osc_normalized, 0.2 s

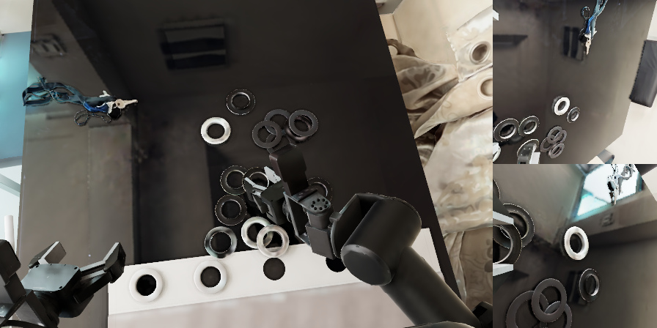R 391 -5 56, 64 39 -66, 43 -90 -12, 42. L 278 277 194, 73 -34 -58, -18 -93 32, 107. Camera 152 52 843, 33 -4 -94, -12 -99 0

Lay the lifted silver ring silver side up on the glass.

[0.007, -0.014, 0.155, 0.343, -0.013, 0.012, 0.44, 0.142, -0.259, -0.009, -0.346, 0.108, 0.043, -0.85]
